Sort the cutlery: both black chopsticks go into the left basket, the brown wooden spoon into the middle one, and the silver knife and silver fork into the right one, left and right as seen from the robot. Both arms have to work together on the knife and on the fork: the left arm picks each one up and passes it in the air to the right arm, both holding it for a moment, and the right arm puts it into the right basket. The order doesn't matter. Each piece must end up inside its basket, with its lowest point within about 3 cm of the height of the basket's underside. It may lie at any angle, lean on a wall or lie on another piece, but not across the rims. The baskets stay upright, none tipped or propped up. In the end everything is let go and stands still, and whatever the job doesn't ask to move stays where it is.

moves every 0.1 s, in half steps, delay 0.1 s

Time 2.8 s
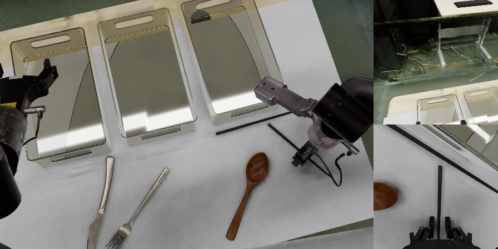C574 R561734303500600500569500573018e625633273 L435673327490557581599502511071e443665201

R498508500500500500490e496486518
R498510500500500500490e496484520
R504508501500500500494
R505506503
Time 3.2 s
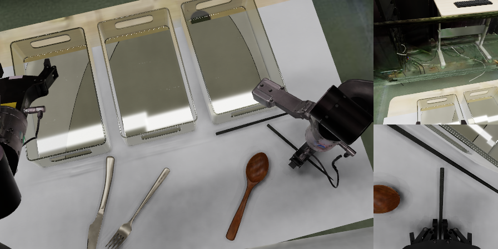C574 R560735302499600499569501573007e624631275 L435673327490557581599502511071e443665201

R505504503
R507504504e498494508
R507504504e498494508
R507504506
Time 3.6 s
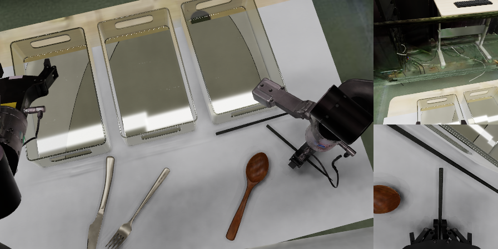C574 R560735302499600499569502572006e624631275 L435673327490557581599502511071e443665201

R507504504
R507504504
R505504503
R505504503
R507504504
R507504504
R505504503
R505504503
R507504504
R505502503502500498494 L523508487496500491461
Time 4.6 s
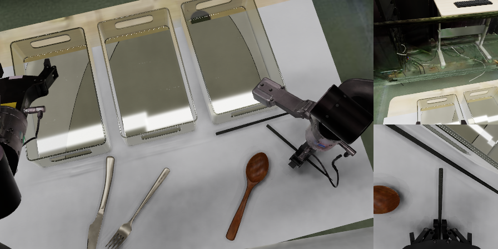C574 R560735302499600499569501572006e624630276 L435673327490557581599502511071e444666200

R505502503502500498494 L547516473492502482461
R506500501 L586528451484504468472
R504500499 L610536434478506458491
R515486487e511476504 L629540425478508452500e504492454
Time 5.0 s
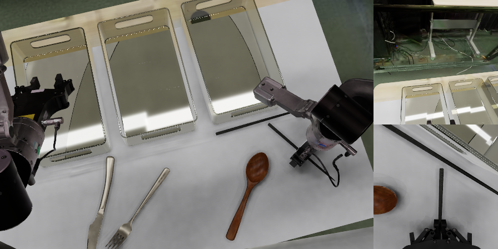C574 R561735303499600500569500572004e625629276 L448677320502564577599486509033e450667198

R526472475e525462497 L626546419475512456500
R529446478 L628548419475516456500
R521428480 L629544422475516454500
R477428495496506511496 L625544423477516456500
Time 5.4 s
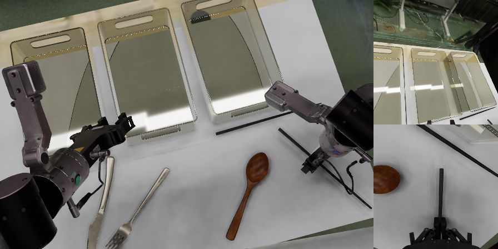C574 R565728298500600499569501572004e629624275 L474685305532570564589455505032e453665189

R435434508491510523496 L621544424479518457500
R395442520489516532496 L595534441483516466500e470482469
R375448522487520540496 L567528457487512477500e451484481
R366452524488522545496 L528520475493506492500
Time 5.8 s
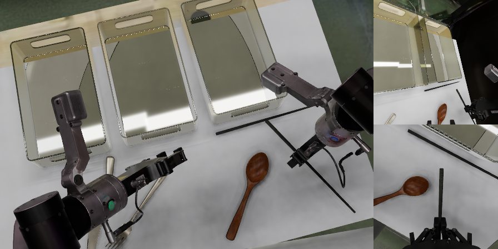C574 R551716298482598492574519564004e630621275 L496692292558565550574432503032e453663183

R369454521489524543496 L510508490
R367454518489526543496 Le461490502
R368456516488526545496 Le446488505
R376458514491526541496 L498502498
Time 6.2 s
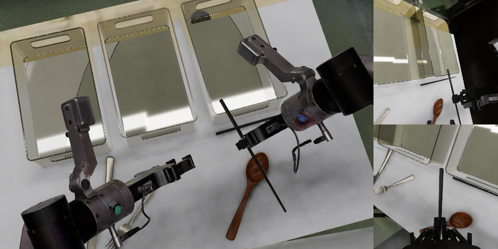C574 R524706302451586490574548548004e625625278 L499693291560564548572430504032e447661182

R383462512492526539496 L500500500
R409470505493518531496 Le459488508
R436480503495512522496 Le449484509
R467490503498508510496 L497504497
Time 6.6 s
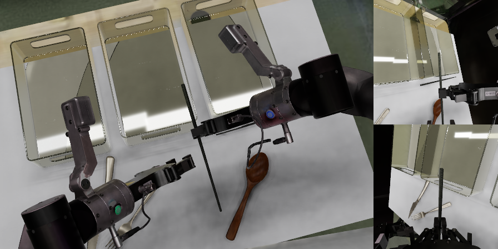C574 R503699305430571496566567533004e621631278 L499693291560564548572430504032e441659183

R488496499
hold
hold
hold
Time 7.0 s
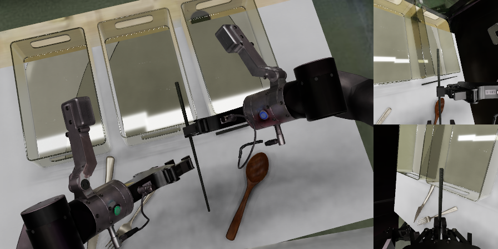C574 R501699305428569497565569531004e620633278 L498694290560565548572431503032e438658184

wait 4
L510510508
L521522517
L532532523
L535534528e500514537
L530528523e495510532
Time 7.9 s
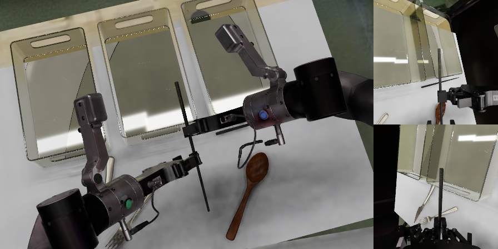C574 R500699305428569497565569531004e620633278 L503698294559565548572431503032e439660187

L521522517
L510512508500500500467
L505502503500500498467
L502500500500500500479
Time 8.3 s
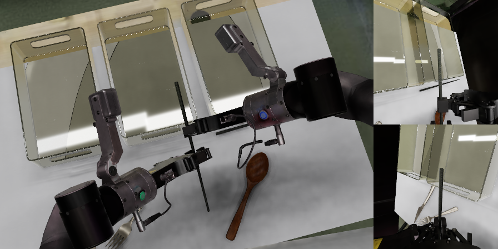C574 R500699305428569497565569531004e620633278 L506702296560564548572431503012e439662191

hold
hold
hold
hold
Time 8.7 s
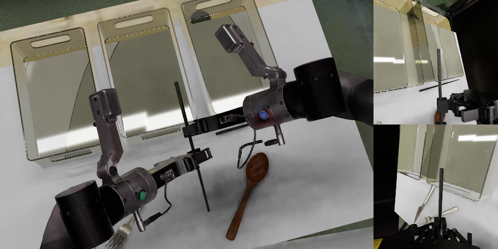C574 R500699305428569497565569531004e620633278 L506702297560564548572431503004e439662191

hold
R500500500500500500528
R500498500500500500528 L500498500
R520484502500496498522 L474498496
R542470505500492498506 L446498494
R584474526505470487500 L401502513497504514496
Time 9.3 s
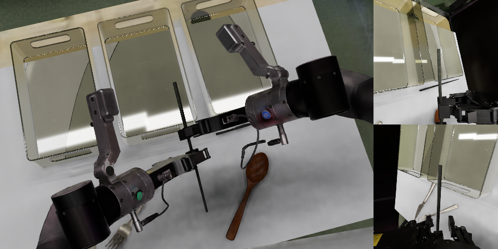C574 R503697304428570495565569533030e621631279 L504701296560564548572430503004e437661192

R614486539507450475500 L374500534496506526496
R626498562515442468487 L357492567499506535496e420472575
R620506561519438469487 L360490578496508536496e418464595
R615510555521436470490 L359490584498510538496
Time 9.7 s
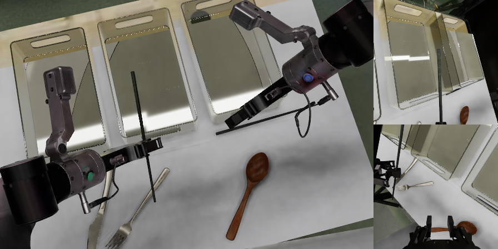C574 R525695311446581477558555560024e623622282 L481702303551575542582443501004e426656200

R622510553521432468500e480408555 L363488585498508538496
R637512556526426467500e483392550 L365492583496508538496
R650512563532422466500e490398535 L369492584498508538496e445434593
R635532556535424469500e494432519 L391524569498506536496e455440576
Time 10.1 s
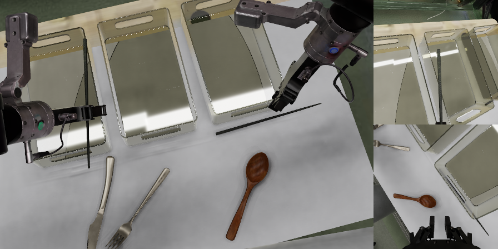C574 R545698320473592473532535588018e620611290 L454701319532588536594467496004e416650218

R599550542534434477500 L409554552496506536496
R553584518530440486500 L456590523494506527496
R528606504527444489500 L483606513497504522496
R512598490520456492500 L500602498497504516496e511500525
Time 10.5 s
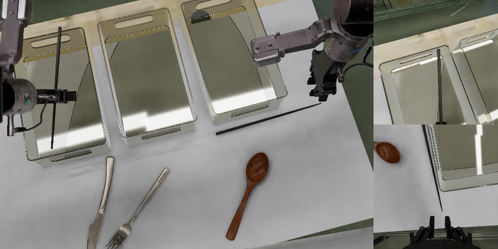C574 R562711329496600492489508599018e619604292 L439714328512593534599490493004e412643229

R505578487513470495500 L503586497497504514496e509498524
R502540492507486497500 L498560502500502510496
R504516493 L500546498499502506496
R504502499 L500522500
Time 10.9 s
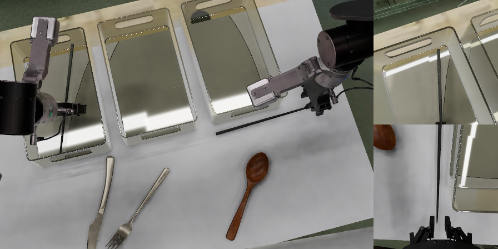C574 R563723328500600500471500596018e616609293 L439729328504594533600499491004e415644233

R504502499 L500506500
R504502499
R504502501
R504502499
R504502499
R504502499
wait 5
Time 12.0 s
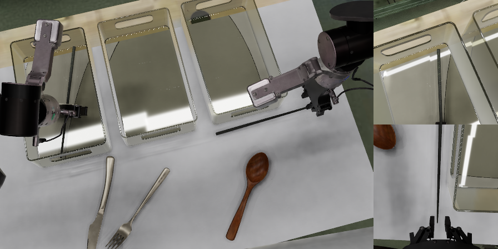C574 R563723328500600500471500596018e616609293 L439731327504594533600500490004e416645234

hold
R495516497
R489532496
R487544493498502502500
R487546493
R491536496
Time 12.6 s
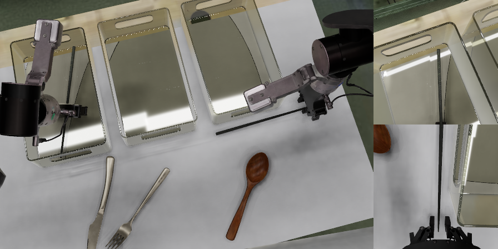C574 R562730327500600500472500596018e614612294 L439731327504594533600500490004e415645234

R491524496 Le492486509
R494514501 Le490484510
R494508501 L496502499
R493506503500500500490
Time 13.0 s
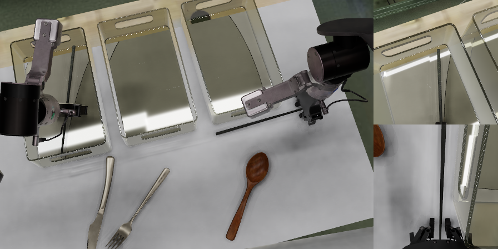C574 R562735326500600500472500596018e612615294 L439731328504594533600499490004e414643235

R494508501500500500490
R494508501500500500493
R496504499
R496500499500500502494
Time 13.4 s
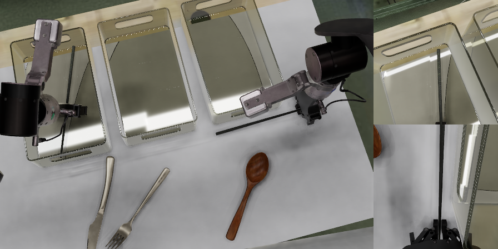C574 R562735327501600500473500596005e611616295 L439731328504594533600500490004e414643235

R498498498500500502495 Le492488509
Le492486509
R498498500 L494498501
R496470501
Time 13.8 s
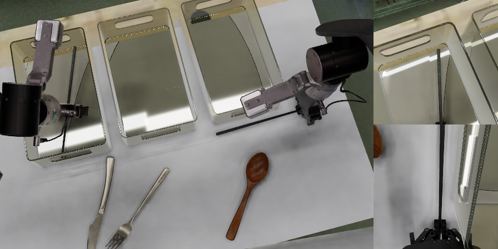C574 R562735326500600500473500596004e612615294 L439731328504594533600499490004e413641236

R496444501
R497400505
R499370506
R496352509
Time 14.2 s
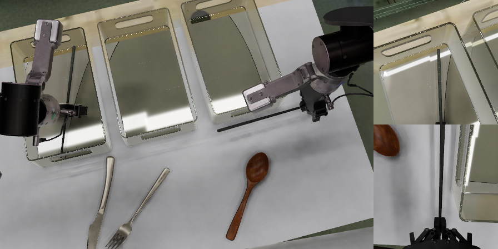C574 R562722325501600498473502596003e616609293 L439731328504594533600500490004e413641236

R496350509e543444472
R477374501497512503497e524464483 Le494490507
R459402493490524506497 Le494488507
R433448479479538512497 L498498502500500502521
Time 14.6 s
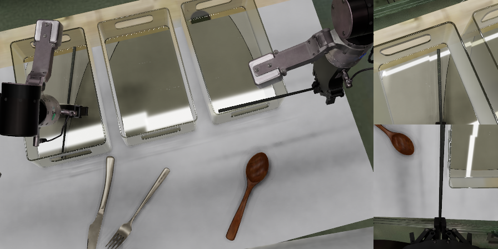C574 R560696324500600495479504598003e622600290 L439731327504595532600499490004e413640236

R414480471474552517497 L500498500500500502521
R410500464471560520497 L502478500499498494517
R408502460469562522497 L504456499499498485505
R409504458472564527497 L515418499497496475500
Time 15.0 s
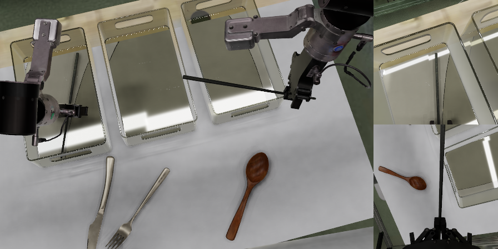C574 R543691318483596480516523596003e620605291 L439729327506595532600496491024e411639236

R407504457473564529497 L530394492497494465500
R412506454477566532497 L563396485500494461507
R407504457478572534497 L586414472498494463507e477478473
R400504450479578539497 L611436459495496464505e485488476
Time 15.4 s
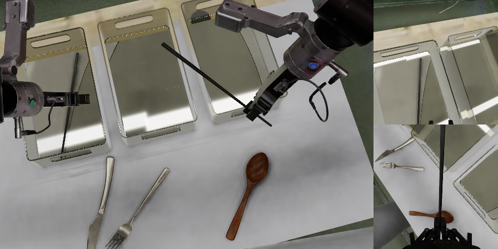C574 R525691311455587479547543578003e621620285 L449710324529591530596471496028e406634231

R403506446479582539497e533536440 L613444459499496467500
R420516444481568531497e518534455 L620448456499496465500
R427522451484556525497 L618450454497496465500
R451534461481522512497 L612452457499496467500
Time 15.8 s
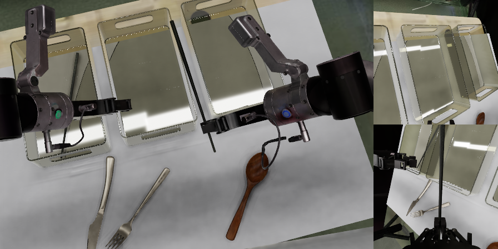C574 R506692305429570503565564540003e626628275 L473698316550581530585448500031e404634227

R476542468476492499497 L605454459500496469500
R494526501489494496497 L581466466499498477500
R494504507 L561476474499498484500
L531488488500498492500
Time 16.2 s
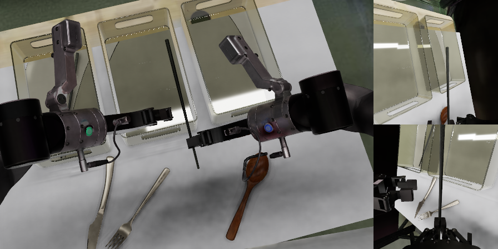C574 R502698300428570497565569531003e622634275 L491689309563571531574433503031e405636223

L511496494
hold
hold
L513512507
L524524511
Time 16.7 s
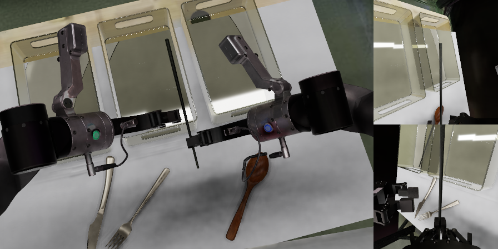C574 R502698300428570497565569532003e622634275 L494689309565569532572431503031e406637223

L536534514
L538538514
L534532512
L525524507
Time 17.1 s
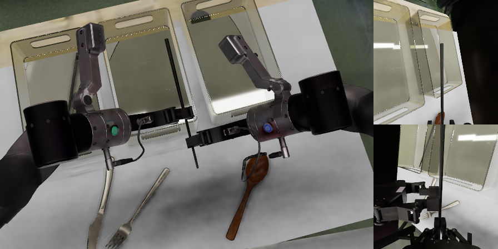C574 R502698300428569497565569532003e622634275 L500695312565569532572431503031e410642227

L514512503500500498468
L506506499500500498468
L502504498500500500480
hold
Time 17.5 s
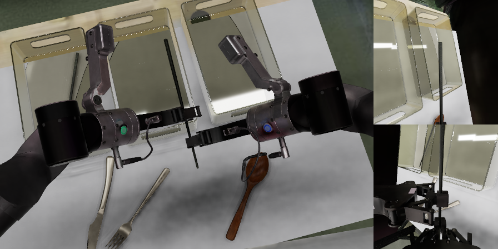C574 R502698300428569497565569532003e622634275 L502697312565569532572430503004e412643228

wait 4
R500500500498500502529
R500500500498500502529
R523488499501502496523 L475500495
R542474495502506492506 L446498493500502502496
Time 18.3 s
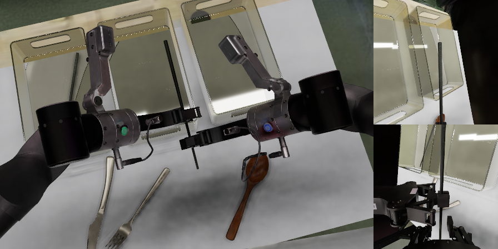C574 R502698300428569497565569531028e623633275 L502698312565569532572431503004e411643228

R555494483505520478500 L397500504499504516496
R558524470505532466500 L367500518498506528496
R553550444499540459500 L348496541498506538496
R548562437496544454500 L348496549497508542496
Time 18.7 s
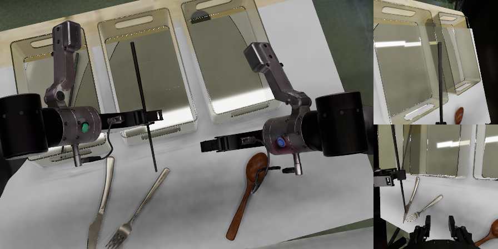C574 R514699298443582512582554520031e626631272 L481699312556578527581441502004e406636227

R540566429490546453500 L349494553499510543496
R538566430485546454500 L350496551500510545496
R535564434480546459500 L371520546499508543496
R535562440478546460500 L395544539499506541496
